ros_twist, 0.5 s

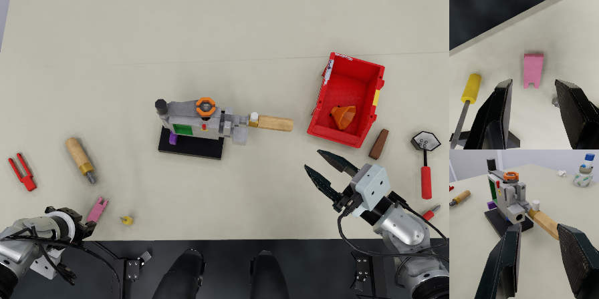R 298 -146 185, 61 78 -12, 79 -62 0, 31. L 180 270 47, 24 -10 -96, 38 92 0, 37. Camera 137 -6 823, 26 2 -97, 8 -100 0

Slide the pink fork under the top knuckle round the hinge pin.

right_twist: {linear: {x: 0.000, y: 0.000, z: 0.000}, angular: {x: 0.00, y: 0.00, z: 0.00}}
right_gripper: {position: 0.031}
left_twist: {linear: {x: 0.007, y: -0.006, z: -0.039}, angular: {x: 0.00, y: 0.00, z: 0.00}}
left_gripper: {position: 0.037}
